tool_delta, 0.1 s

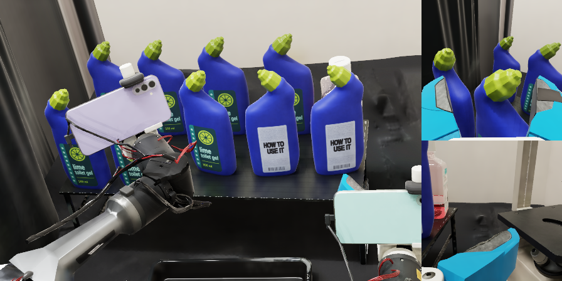R 201 647 757, 25 0 97, 97 3 -25, 141. L -271 532 931, -42 5 91, 91 -2 42, 121. Camera 883, -9 57 82, 99 16 0

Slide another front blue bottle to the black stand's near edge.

R500500500500500500501 L492501501500499501501
